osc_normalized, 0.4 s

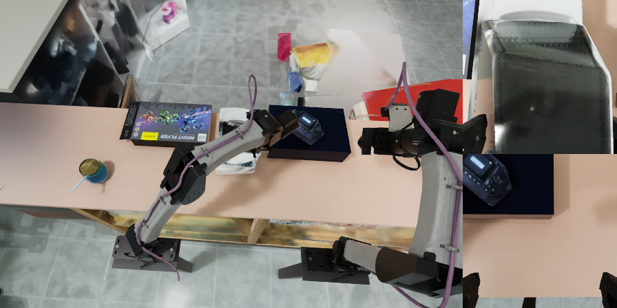R 281 -356 310, 47 -1 -88, 0 -100 2, 89. L 368 -7 145, 48 25 -84, 10 -97 -24, 84. Camera -86 30 909, 46 2 -89, 6 -100 1

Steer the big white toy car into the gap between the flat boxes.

[0.000, 0.000, 0.000, 0.000, 0.000, 0.000, -0.99, -0.003, 0.006, 0.000, 0.007, 0.010, -0.009, -0.84]
